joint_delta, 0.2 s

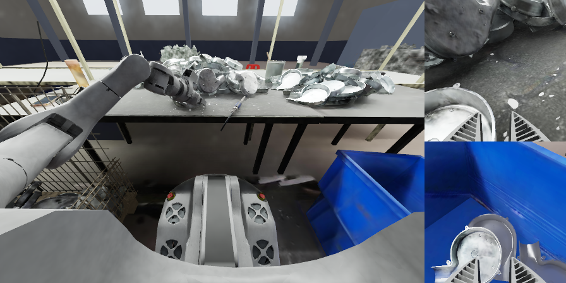R joints -144 -47 74 -99 97 -58 -35, -36 -817 -179, 37 -49 -79, -78 -63 3, 32. L joints 27 44 40 -107 -80 61 28, 477 81 21, 79 -34 -51, -46 -88 -13, 31. Base. Camera -240 24 277, 81 0 -59, 0 -100 1

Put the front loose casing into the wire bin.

R500500500500500500500501 L499500500501501500500469
